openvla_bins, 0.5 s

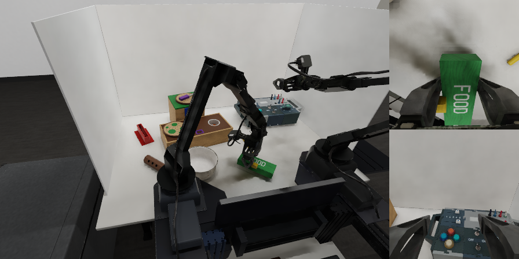R 414 -228 899, -27 -31 91, 96 -16 23, 69. L 251 142 851, 1 81 59, 56 -49 67, 58. Camera 664, 0 -81 -59

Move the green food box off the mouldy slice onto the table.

128 128 128 128 128 128 255 128 139 136 128 128 128 174
